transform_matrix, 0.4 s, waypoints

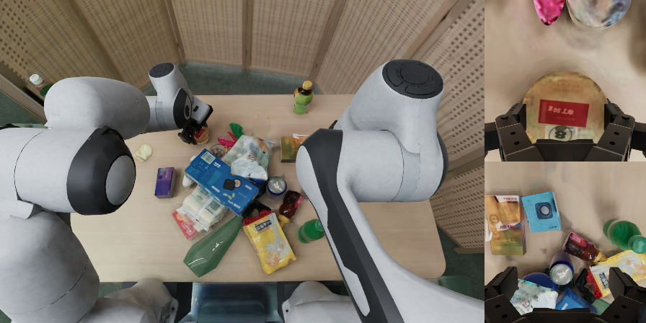R 339 -246 319, 3 -1 -100, -100 0 -3, 85. L 569 133 23, -8 -15 -99, -88 47 0, 64. Camera 119 -46 905, 36 2 -93, 1 -100 -1
right matrix: -0.001 -1.000 0.030 0.339 -1.000 0.000 -0.009 -0.246 0.009 -0.030 -1.000 0.319; gripper: 0.085
left matrix: -0.466 -0.881 -0.079 0.569 -0.869 0.472 -0.150 0.133 0.170 -0.001 -0.986 0.023; gripper: 0.064

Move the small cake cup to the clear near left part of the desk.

left matrix: -0.465 -0.882 -0.080 0.529 -0.869 0.472 -0.149 0.167 0.169 0.001 -0.986 0.091; gripper: 0.024
